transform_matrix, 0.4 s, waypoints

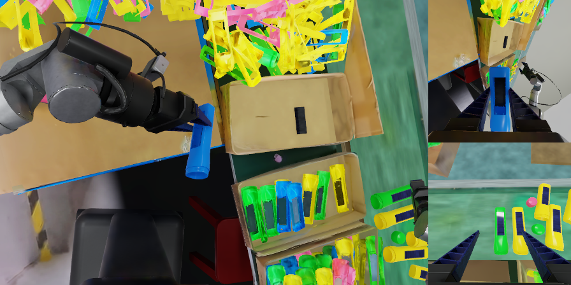R 196 -811 114, 17 -61 -77, -96 -28 1, 98. L 354 -115 217, -9 -83 -55, 25 -55 80, 40. Camera 297 27 853, 4 -26 -96, 7 -96 27
right matrix: 0.217 -0.961 0.170 0.196 -0.742 -0.276 -0.611 -0.811 0.634 0.006 -0.773 0.114; gripper: 0.098
left matrix: 0.963 0.254 -0.088 0.354 0.069 -0.549 -0.833 -0.115 -0.260 0.796 -0.546 0.217; gripper: 0.040

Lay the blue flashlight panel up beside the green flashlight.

right matrix: 0.218 -0.961 0.170 0.196 -0.742 -0.276 -0.611 -0.812 0.634 0.007 -0.773 0.114
left matrix: 0.636 0.771 -0.044 0.404 0.116 -0.152 -0.982 -0.147 -0.763 0.619 -0.186 0.295; gripper: 0.025
